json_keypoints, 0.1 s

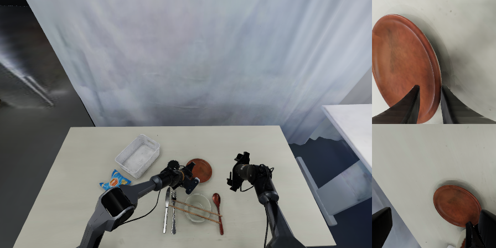R 317 -280 202, 51 8 -85, -80 42 -44, 86. L 370 -92 40, 37 -44 -82, -54 62 -58, 19. Camera -68 -34 955, 66 -4 -75, -3 -100 3
{"right": {"points": [255.9, -290.4, 305.0, 359.5, -302.5, 225.4, 275.4, -258.1, 179.4]}, "left": {"points": [324.8, -39.3, 138.3, 359.1, -79.7, 28.8, 380.2, -103.9, 51.4]}}

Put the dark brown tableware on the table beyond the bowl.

{"right": {"points": [255.9, -290.4, 305.0, 359.5, -302.4, 225.5, 275.4, -257.9, 179.5]}, "left": {"points": [321.2, -34.5, 129.0, 354.3, -72.8, 18.4, 376.0, -97.9, 40.9]}}
